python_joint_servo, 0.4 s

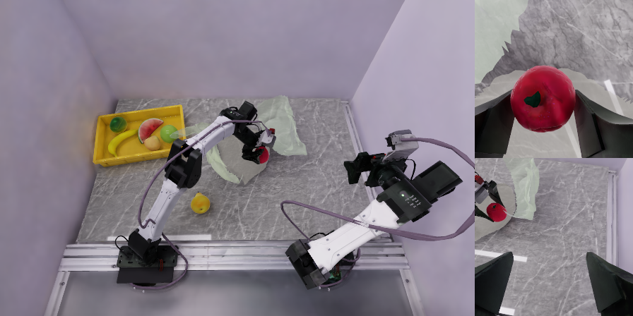R joints -62 47 74 -73 -65 -43, 187 -349 345, 94 16 -31, 17 -99 2, 84. L joints -37 147 134 -58 46 68, 386 -101 61, -24 -72 -65, -93 36 -4, 63. Camera -177 8 952, 52 -1 -85, -1 -100 1
right.servo_j([-1.091, 0.818, 1.300, -1.279, -1.127, -0.752])
right.gripper.move(0.084)
left.servo_j([-0.639, 2.568, 2.340, -1.011, 0.804, 1.185])
left.gripper.move(0.063)

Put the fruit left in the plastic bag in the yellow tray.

right.gripper.move(0.085)
left.servo_j([-0.623, 2.528, 2.352, -1.041, 0.814, 1.202])
left.gripper.move(0.055)
